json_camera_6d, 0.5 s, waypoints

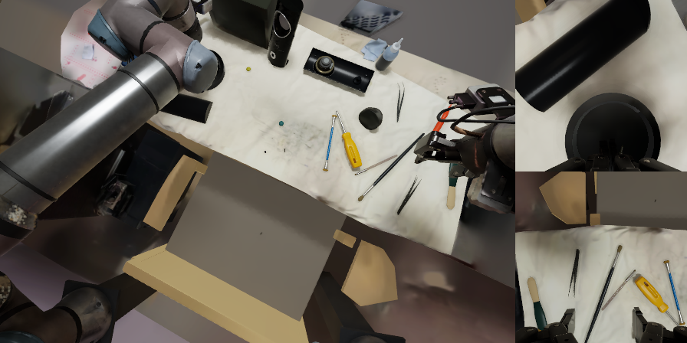R 348 -15 487, 8 12 99, -90 -42 12, 64. L -158 -307 709, 7 13 99, -55 -82 14, 3. Camera 1000, -7 -12 -99
{"right": {"position": [0.348, -0.015, 0.487], "rotation": [-0.428, 0.900, -0.076, -0.900, -0.418, 0.119], "gripper": 0.064}, "left": {"position": [-0.158, -0.307, 0.709], "rotation": [-0.831, 0.556, -0.016, -0.552, -0.821, 0.144], "gripper": 0.003}}

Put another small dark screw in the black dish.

{"right": {"position": [0.348, -0.015, 0.487], "rotation": [-0.428, 0.900, -0.075, -0.900, -0.418, 0.118], "gripper": 0.064}, "left": {"position": [-0.178, -0.319, 0.727], "rotation": [-0.771, 0.637, -0.026, -0.634, -0.761, 0.135], "gripper": 0.000}}
